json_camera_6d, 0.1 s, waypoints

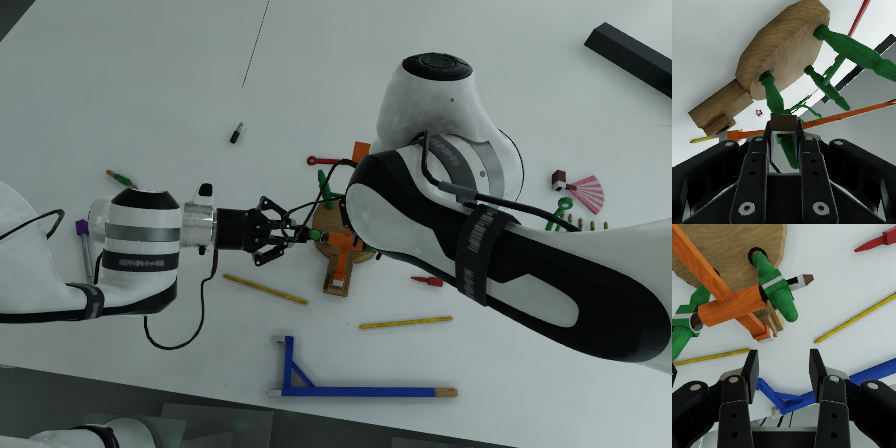R 58 40 637, -13 57 81, 84 50 -21, 43. L -70 19 720, 91 7 41, 17 -96 -21, 22. Camera 756, 1 -45 -89
{"right": {"position": [0.058, 0.040, 0.637], "rotation": [0.525, -0.657, 0.541, 0.842, 0.496, -0.215], "gripper": 0.043}, "left": {"position": [-0.070, 0.019, 0.720], "rotation": [-0.380, -0.255, 0.889, 0.167, -0.964, -0.206], "gripper": 0.022}}

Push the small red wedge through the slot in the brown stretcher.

{"right": {"position": [0.109, 0.046, 0.628], "rotation": [0.673, -0.423, 0.607, 0.682, 0.673, -0.287], "gripper": 0.046}, "left": {"position": [-0.069, 0.020, 0.720], "rotation": [-0.384, -0.250, 0.889, 0.168, -0.965, -0.199], "gripper": 0.000}}
